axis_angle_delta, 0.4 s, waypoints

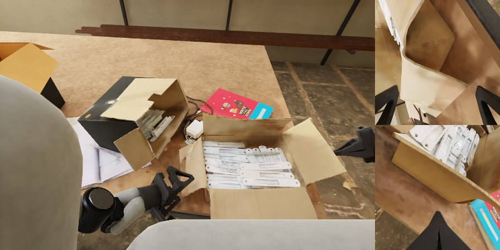R 378 -358 120, 7 83 -56, 74 33 59, 0. L 300 73 61, 45 -74 -50, -27 42 -87, 89. Base. Camera 65 62 553, 70 0 -71, 0 -100 0

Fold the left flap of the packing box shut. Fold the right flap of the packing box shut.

right position: -0.4 3.8 -0.5; rotation: 0.89 0.41 -0.19 1.5
left position: 1.7 -1.4 0.4; rotation: 0.88 0.16 0.45 2.0; gripper: 9.0
base: 0.0 0.0 0.0
